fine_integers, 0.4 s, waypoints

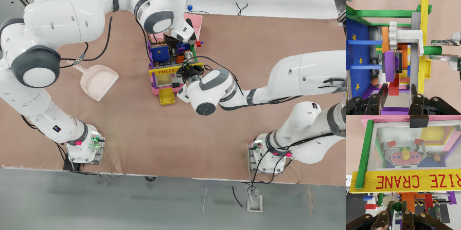R 327 -35 302, 85 18 -49, -21 98 0, 14. L 372 44 308, -1 2 -100, -97 -25 1, 37. Camera -207 10 1090, 32 1 -95, 5 -100 1
32710,-3465,30176,-2231,20763,1283,1404,37171,4379,30819,-24750,19196,407,3742

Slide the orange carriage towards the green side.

32434,-3670,30064,-2260,20778,1255,7,37702,4500,28842,-24547,19549,-14,3828
